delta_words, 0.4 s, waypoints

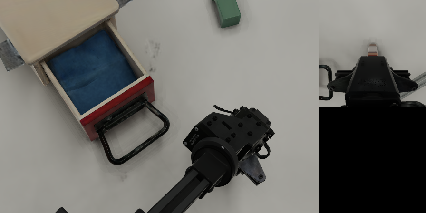R 92 700 137, 1 100 0, 70 -1 -71, 17. Camera 766, 0 96 29, 100 0 0

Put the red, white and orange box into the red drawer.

R left 5 up 43 near 4 tipaway 0 close 17
